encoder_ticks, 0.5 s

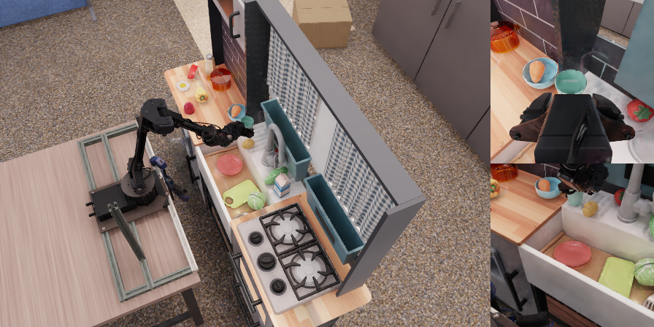R joints -3 18 30 -84 -35 53, 383 70 74, 61 53 -58, 66 -75 1, 53. Camera 27 -741 1214, 22 50 -84, 91 -42 -1
2015,2257,2393,1094,1652,2651,53

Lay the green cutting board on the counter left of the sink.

2088,2149,2482,1218,1906,2638,53
